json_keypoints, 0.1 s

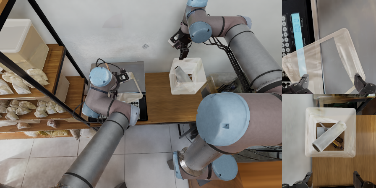R 587 -412 355, 0 0 -100, -93 37 0, 78. L 562 -9 267, 29 -19 -94, 84 -43 34, 87. Camera 144 19 1018, 40 -17 -90, -39 -92 0
{"right": {"points": [587.5, -411.8, 474.7, 632.4, -430.1, 354.5, 541.5, -394.1, 354.9]}, "left": {"points": [527.9, 13.3, 379.5, 607.1, -32.5, 285.1, 517.4, 13.7, 248.5]}}

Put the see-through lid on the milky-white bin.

{"right": {"points": [587.7, -411.6, 474.8, 632.5, -429.9, 354.6, 541.5, -394.1, 355.1]}, "left": {"points": [432.6, 39.8, 355.0, 526.6, -35.5, 302.4, 462.6, 11.8, 230.1]}}
